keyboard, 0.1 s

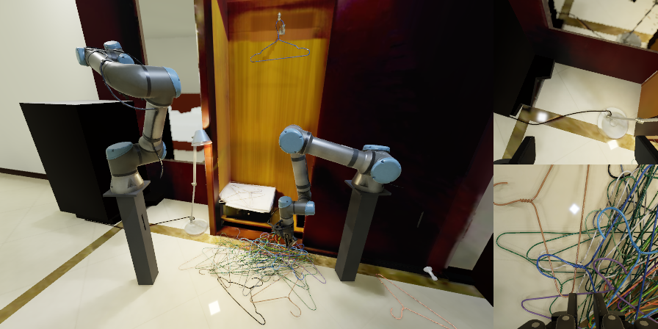R 264 885 949, 12 99 -4, -55 10 83, 18. L -701 67 1307, -2 87 49, 100 0 3, 88. Camera 1149, 0 35 94, 100 -1 0

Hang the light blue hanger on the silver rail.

R> a22 r5 w19 k2 q2 j1 x1
